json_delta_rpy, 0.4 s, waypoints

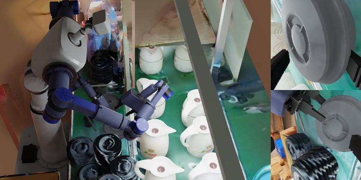R 298 -139 157, -71 0 -71, 71 0 -71, 81. L 219 -112 48, 50 -58 -64, -42 49 -77, 56. Camera 271 -1568 1774, 5 70 -71, 100 -7 0

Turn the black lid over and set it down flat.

{"right": {"position": {"x": -2.1, "y": -1.0, "z": -2.2}, "rotation": {"roll": 0.0, "pitch": -0.3, "yaw": 0.1}, "grip": 1.00}, "left": {"position": {"x": -4.3, "y": 6.6, "z": 0.4}, "rotation": {"roll": -0.3, "pitch": 0.0, "yaw": 0.0}, "grip": 0.27}}
